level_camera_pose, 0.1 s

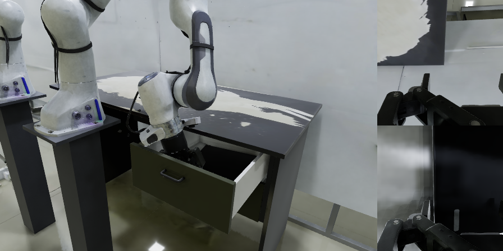R 10 472 691, 33 94 -1, 86 -31 -42, 88. L -612 -52 1437, 28 87 40, -82 -1 58, 88. Camera 665, 1 39 92, 100 -3 0
R502618423533594499586469458088 L347487609528587540418499558088

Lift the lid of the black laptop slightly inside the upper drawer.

R502619423533594499586470458088
